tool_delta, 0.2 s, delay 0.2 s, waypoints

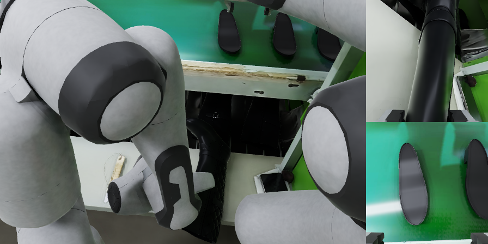R 170 367 675, 5 95 30, 99 -1 -14, 76. L 55 770 395, 70 60 39, 67 -73 -8, 38. Camera 841, 1 77 64, 100 -2 0

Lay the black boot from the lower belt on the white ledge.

R501499500500499501502 L501497503500501500489
